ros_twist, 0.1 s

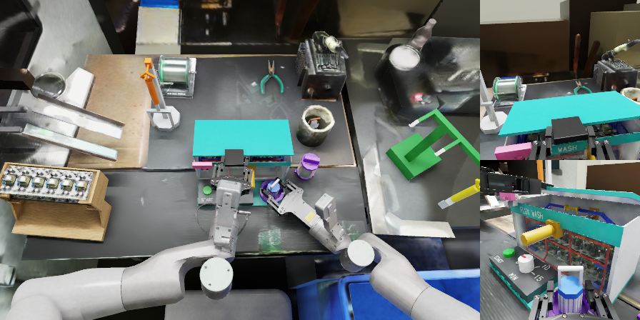R 434 -126 48, 71 70 -9, 70 -71 0, 42. L 452 -18 169, 98 -15 -14, -15 -99 0, 47. Camera 150 -1 865, 41 -4 -91, -3 -100 3

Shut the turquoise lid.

right_twist: {linear: {x: 0.000, y: 0.000, z: 0.000}, angular: {x: 0.00, y: 0.00, z: 0.00}}
right_gripper: {position: 0.043}
left_twist: {linear: {x: -0.007, y: -0.001, z: -0.031}, angular: {x: 0.03, y: -0.01, z: 0.08}}
left_gripper: {position: 0.041}
